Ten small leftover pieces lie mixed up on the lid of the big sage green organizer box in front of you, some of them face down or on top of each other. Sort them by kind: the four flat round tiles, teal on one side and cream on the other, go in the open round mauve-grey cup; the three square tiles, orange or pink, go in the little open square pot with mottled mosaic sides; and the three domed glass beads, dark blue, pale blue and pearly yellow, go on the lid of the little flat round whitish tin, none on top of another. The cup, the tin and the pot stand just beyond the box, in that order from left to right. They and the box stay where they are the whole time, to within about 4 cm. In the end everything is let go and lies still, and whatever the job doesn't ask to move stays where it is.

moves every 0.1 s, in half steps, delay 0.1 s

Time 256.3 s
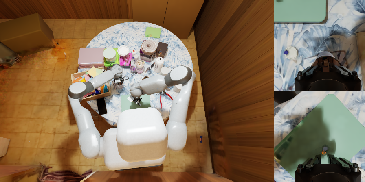C572 R497819331500600500422500563019e566682331 L458828375500600500400500490016e404713315

hold
hold
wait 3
R500510502 L502482500
R500520500 L502464500
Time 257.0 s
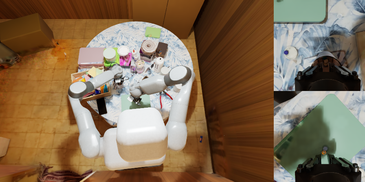C572 R497819332500600500422500562019e566682331 L459827375500600499400500490016e405712315

R500526498 L500438502
R502526496 L498422502
R500518496 L496416498
R500512496e488498501 L493418490
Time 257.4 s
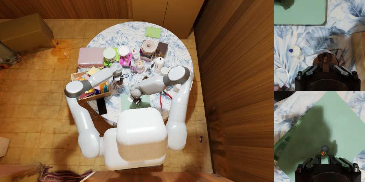C572 R497823332500600500422500562019e564684331 L458815375500600499401500490016e401705314

R500508498498500500489e488494501 L468442462
R502504500500500500489 L446464439
R500500502500500500493 L439486416
L447492407
